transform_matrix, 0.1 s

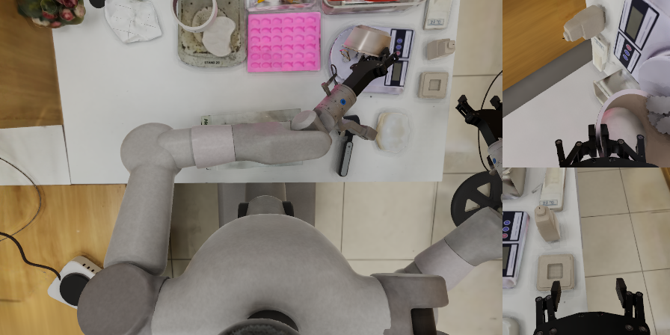R 318 -519 111, 71 -3 -71, -4 -100 0, 70. L 428 -269 143, 66 -67 -33, 10 51 -85, 7. Camera 304 -2 863, -19 5 -98, -2 -100 -5
right matrix: 0.705 -0.045 0.708 0.318 -0.033 -0.999 -0.030 -0.519 0.709 -0.002 -0.705 0.111; gripper: 0.070
left matrix: -0.741 0.098 0.665 0.428 -0.535 0.512 -0.672 -0.269 -0.406 -0.853 -0.327 0.143; gripper: 0.007

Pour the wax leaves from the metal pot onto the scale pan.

right matrix: 0.705 -0.045 0.708 0.318 -0.033 -0.999 -0.031 -0.519 0.709 -0.002 -0.706 0.111; gripper: 0.071
left matrix: -0.675 0.155 0.721 0.422 -0.554 0.538 -0.635 -0.270 -0.486 -0.828 -0.278 0.138; gripper: 0.000
